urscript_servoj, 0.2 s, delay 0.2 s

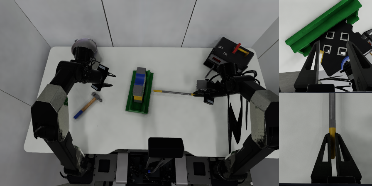R joints 6 108 -71 37 34 -74, 328 -204 62, 16 57 -80, 99 -13 10, 10. L joints -9 109 -91 48 -31 -73, 364 191 125, 25 -55 -80, 78 -37 50, 43. Camera 8 42 824, 39 3 -92, 3 -100 -2
servoj([0.0971, 1.8927, -1.2349, 0.6474, 0.5849, -1.2882]) # right
rq_move(229) # right
servoj([-0.1488, 1.9027, -1.5832, 0.8373, -0.5381, -1.2782]) # left
rq_move(143) # left

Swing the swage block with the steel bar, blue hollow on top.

servoj([0.0638, 1.9983, -1.1764, 0.6072, 0.5951, -1.3168]) # right
rq_move(255) # right
servoj([-0.1189, 1.8006, -1.3776, 0.6768, -0.4884, -0.9976]) # left
rq_move(141) # left
